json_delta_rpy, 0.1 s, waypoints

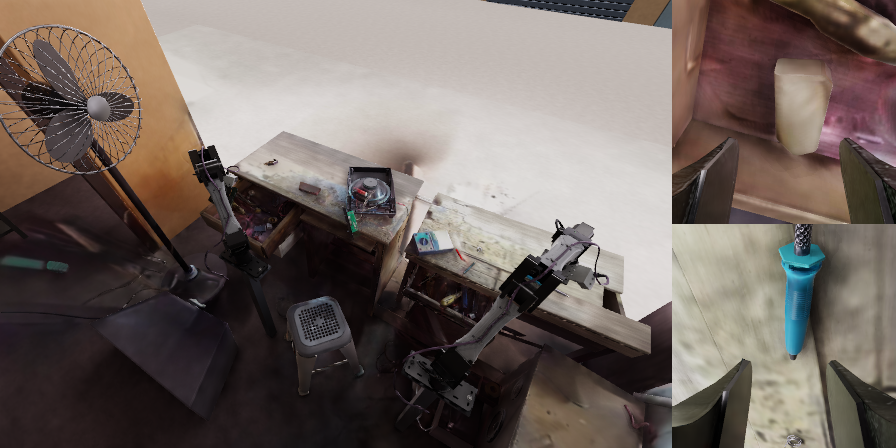R 526 -569 78, 28 -21 -94, -94 14 -31, 43. L 207 753 -47, 32 19 -93, 28 -95 -10, 58. Camera -389 -285 982, 57 37 -74, 54 -84 0

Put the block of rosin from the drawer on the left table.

{"right": {"position": {"x": -4.0, "y": -6.4, "z": -12.4}, "rotation": {"roll": -0.2, "pitch": 2.3, "yaw": -1.5}}, "left": {"position": {"x": -11.8, "y": -3.1, "z": -4.9}, "rotation": {"roll": -2.0, "pitch": 1.9, "yaw": 0.0}, "grip": 0.66}}
